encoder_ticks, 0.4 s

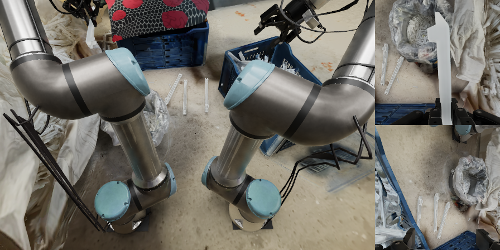R joints 55 -85 71 -53 -61 -41, 495 -269 428, 0 59 -81, 0 81 59, 88. L joints -64 -107 -55 -110 85 20, 599 356 425, 1 -9 -100, -9 99 -9, 16. Camera -172 16 934, 53 -2 -85, -2 -100 1
2674,1084,2852,1442,1350,1583,88,1315,828,1426,799,3020,2279,16

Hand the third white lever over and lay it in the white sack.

2639,1108,2770,1506,1330,1549,87,1336,799,1506,768,3072,2295,0
